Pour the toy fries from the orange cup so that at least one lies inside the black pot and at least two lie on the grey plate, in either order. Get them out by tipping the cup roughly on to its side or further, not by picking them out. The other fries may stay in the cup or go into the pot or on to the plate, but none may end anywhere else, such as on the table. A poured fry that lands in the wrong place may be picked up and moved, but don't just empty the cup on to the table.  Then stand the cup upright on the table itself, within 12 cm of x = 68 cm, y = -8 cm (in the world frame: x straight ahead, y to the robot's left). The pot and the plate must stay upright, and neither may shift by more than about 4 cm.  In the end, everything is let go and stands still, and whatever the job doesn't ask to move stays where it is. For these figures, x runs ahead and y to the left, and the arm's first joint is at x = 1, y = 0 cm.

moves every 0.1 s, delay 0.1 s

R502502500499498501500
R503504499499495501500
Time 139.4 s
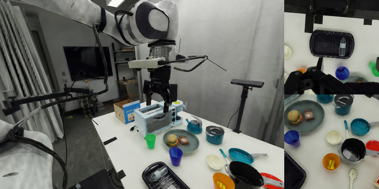C516 R509546349485599491437497578088e425467284

R508509498497488503500
R512513497495482504500
R517516496493478505500
R520517498492476506500
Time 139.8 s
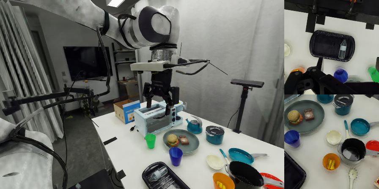C516 R511550348484598486428498569088e429466286

R521516498492475506500
R521515498491474506500
R521514497490474505500
R521513497490474505500
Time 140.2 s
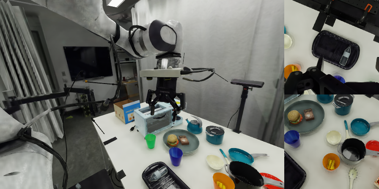C516 R516557347484595475413498549088e436466291

R520513497490474505500
R520513497490474504500
R520513498489474503500
R521514499489473502500
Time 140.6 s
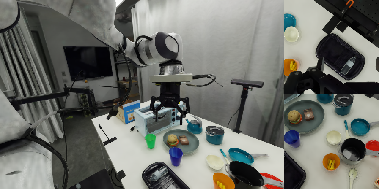C516 R521563345488592462403498526088e442466296

R522515500490473501500
R523516501491473501500
R523517500491474500500
R522518499491474499500
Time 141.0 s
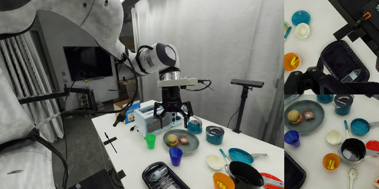C516 R527568344498587451400499501088e446467300

R521519499491474499500
R519520499491473498500
R519520498491473498500
R519520498492473497500
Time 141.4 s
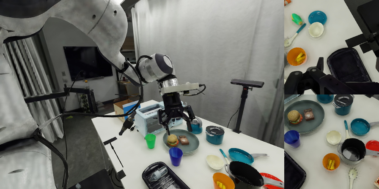C516 R533574344513582444403499476088e449468303

R518520498492473497500
R518520498492473496500
R517520498492473496500
R517520498492473496500
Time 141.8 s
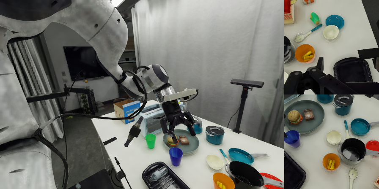C516 R539581343531576443413500451088e449468304

R517521499493474495500
R517522499493474495500
R517523498494474494500
R518524497495475494500
